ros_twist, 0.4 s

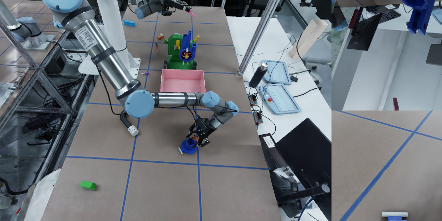R 544 -697 77, -62 -33 -71, -48 88 0, 69. L 500 -17 507, 79 -61 -12, 55 78 -31, 14. Camera 420 -1132 1012, -3 57 -82, 100 5 0

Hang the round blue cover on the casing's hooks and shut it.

right_twist: {linear: {x: -0.006, y: -0.003, z: -0.007}, angular: {x: 0.00, y: 0.00, z: 0.00}}
right_gripper: {position: 0.068}
left_twist: {linear: {x: 0.000, y: 0.000, z: 0.000}, angular: {x: 0.00, y: 0.00, z: 0.00}}
left_gripper: {position: 0.000}
